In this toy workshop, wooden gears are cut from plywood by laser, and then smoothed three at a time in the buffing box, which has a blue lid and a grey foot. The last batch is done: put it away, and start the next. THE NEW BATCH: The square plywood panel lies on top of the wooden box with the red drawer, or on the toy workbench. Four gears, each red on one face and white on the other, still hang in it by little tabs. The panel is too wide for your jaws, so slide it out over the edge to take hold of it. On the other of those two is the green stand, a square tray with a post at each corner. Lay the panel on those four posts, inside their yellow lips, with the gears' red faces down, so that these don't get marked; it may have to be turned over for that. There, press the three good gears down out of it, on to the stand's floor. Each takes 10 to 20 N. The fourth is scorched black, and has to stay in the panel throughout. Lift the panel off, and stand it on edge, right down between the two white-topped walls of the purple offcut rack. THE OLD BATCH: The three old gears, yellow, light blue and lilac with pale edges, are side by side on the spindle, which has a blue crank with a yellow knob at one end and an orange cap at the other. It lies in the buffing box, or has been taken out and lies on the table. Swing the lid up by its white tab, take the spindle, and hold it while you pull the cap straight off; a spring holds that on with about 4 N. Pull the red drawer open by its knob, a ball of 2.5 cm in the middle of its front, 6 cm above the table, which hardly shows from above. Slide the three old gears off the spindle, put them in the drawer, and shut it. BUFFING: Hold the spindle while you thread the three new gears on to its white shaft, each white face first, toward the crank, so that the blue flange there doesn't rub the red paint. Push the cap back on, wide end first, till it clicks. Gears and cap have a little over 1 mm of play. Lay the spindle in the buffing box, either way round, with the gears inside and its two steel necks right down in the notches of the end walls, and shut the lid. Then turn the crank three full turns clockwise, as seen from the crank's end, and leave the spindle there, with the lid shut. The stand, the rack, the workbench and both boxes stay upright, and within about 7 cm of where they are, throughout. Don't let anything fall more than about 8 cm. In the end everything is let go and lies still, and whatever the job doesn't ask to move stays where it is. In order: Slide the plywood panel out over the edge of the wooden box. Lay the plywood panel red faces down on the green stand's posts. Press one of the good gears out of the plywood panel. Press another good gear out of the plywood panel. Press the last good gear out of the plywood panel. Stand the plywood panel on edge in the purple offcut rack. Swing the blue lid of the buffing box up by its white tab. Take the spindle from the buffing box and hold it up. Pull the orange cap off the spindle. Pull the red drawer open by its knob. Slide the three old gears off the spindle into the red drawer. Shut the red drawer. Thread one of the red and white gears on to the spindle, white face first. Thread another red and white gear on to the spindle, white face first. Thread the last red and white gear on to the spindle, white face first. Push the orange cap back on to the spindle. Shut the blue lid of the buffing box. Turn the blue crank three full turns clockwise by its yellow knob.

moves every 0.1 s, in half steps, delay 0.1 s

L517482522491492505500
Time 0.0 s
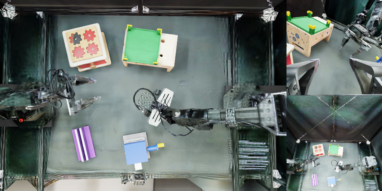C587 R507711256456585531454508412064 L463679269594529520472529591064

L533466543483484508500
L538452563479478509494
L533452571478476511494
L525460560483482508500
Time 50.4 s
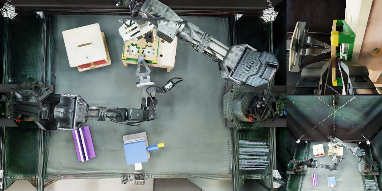C587 R496676318488599508416494446000 L503679301493501600502400501013

R616396523503502506500
R622406522
R621410516
R619414513
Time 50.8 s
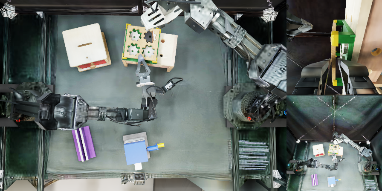C587 R514661322487599509416494446000 L503679301493501600502400501013

R611422512
R601428511
R564454504
R533474498
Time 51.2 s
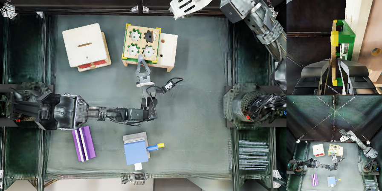C587 R532649326486599509416493447000 L503679301493501600502400501013

R511488491
R505490491
R505490493
R503490490
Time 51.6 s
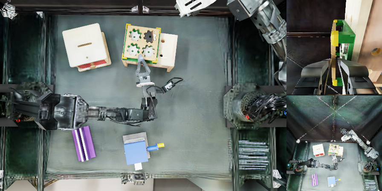C587 R534648326486599509415493447000 L503679301493501600502400501013

R503492494
R502494496
R502494496
R502494496
R502494496
R502494498
R502494496
R502494496
R502494496
R502494496
R502492496
R502492496
R502492496
R502494498
R502496496
R502492496
R502494496
R502494498
R502494498
R502494496 L496500501
R502494498 L490500501
R502494498 L488500502
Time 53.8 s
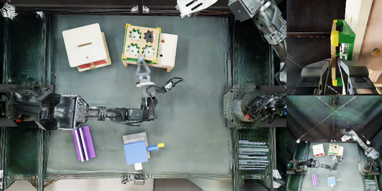C587 R534648326486599509416493447000 L503679301493501600502400501013

R502494496 L490500501
R502494498 L494500501
R502494498 L496500501
R502494498 L496500501
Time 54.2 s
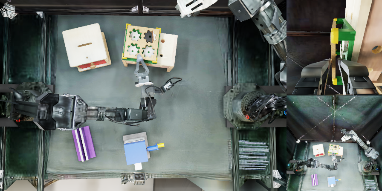C587 R534648325486599509416493447000 L502679301493501600502400501013

R502494498
R502494498
R502496498 L496502501
hold
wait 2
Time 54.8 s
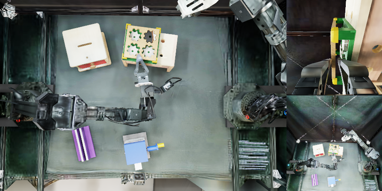C587 R534647325485599509416492447000 L502679301493501600502400501013

hold
L498500500500500500487
L500500500500500500487
L500502500500500500493
L500502500498500500493
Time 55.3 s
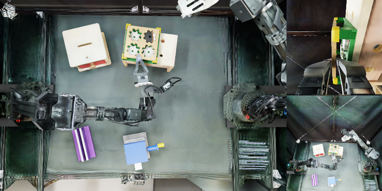C587 R534647325485598509416492447000 L501678301493501600502400501008

L500502500500500500493
L500464500
L498426500
L491396475499508496493
L482384451501514492493
L477406430501520496493
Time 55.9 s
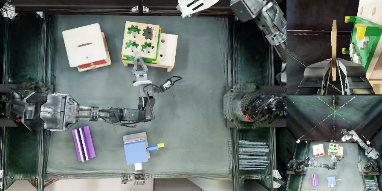C587 R534647325485598509416492447000 L500667300494502600501400502008

L476434422502522500493
L473450426502522502493
L482468449502514502493
L478482449497514496493
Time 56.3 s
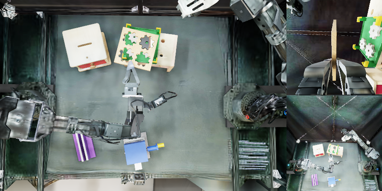C587 R534647325485598509416492447000 L495655288506502600499400502008

L469492440489516491493
L475494446489514491493
L476504449484510486493
L473516456475506479493
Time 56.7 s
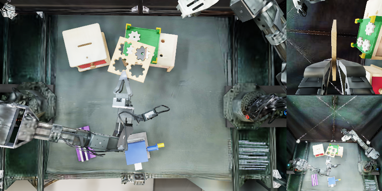C587 R534647325485598509416492447000 L490653279514508599494401509008

L473520458469502472493
L475522456467502472493
L477524461467500474493
L477524463467498474493
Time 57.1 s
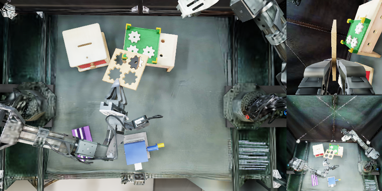C587 R534647325485598509416492447000 L485656273517524596477407527008

L479524463467494474493
L479524461467494474493
L481524461467492476493
L481524459467490476493
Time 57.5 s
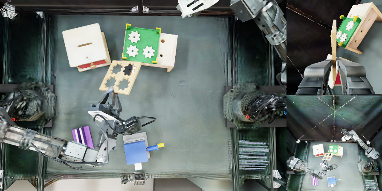C587 R534647325485598509416492447000 L480659267518540590458421544008

L481526459467490478493
L481524461467488478493
L481524461466486480493
L483524459466486480493
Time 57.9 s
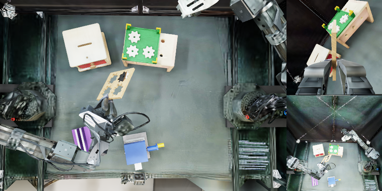C587 R534647325485598509416492447000 L475663261519556581442440555008

L483524458468484482493
L481524457468484482493
L481522457468482484493
L482522455468482484493
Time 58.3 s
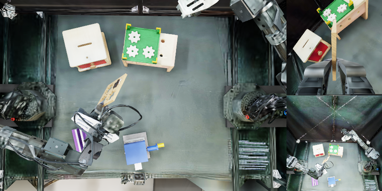C587 R534647325485598509416492447000 L471666255518570570427462557008

L482522455468480486493
L480522455467480488493
L478522455467478490493
L478522453467478490493
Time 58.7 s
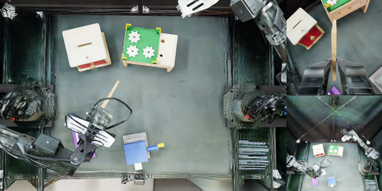C587 R534647325485598509416492447000 L467668248517581556416483551008

L478520453469476492493
L478520451469476492493
L476518451469476494493
L474518448468476496493
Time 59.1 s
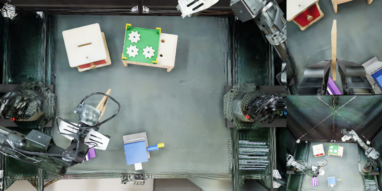C587 R534647325485598509416492447000 L462670241516590541407499537008

L473516446468474498493
L473514446468474498493
L471514444470474500493
L471512442469474502493
